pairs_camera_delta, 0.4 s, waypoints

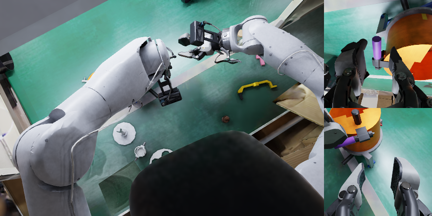R 65 -208 867, -90 6 42, 3 -98 20, 40. L -14 -120 866, 10 1 99, -93 35 10, 29. Camera 1037, 0 -19 -98

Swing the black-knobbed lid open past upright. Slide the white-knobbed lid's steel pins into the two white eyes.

R: position x=+0 y=+0 z=+0 grip=+1 | L: position x=-45 y=-2 z=-35 rotation rx=-1.1 ry=+5.0 rz=-24.0 grip=+1
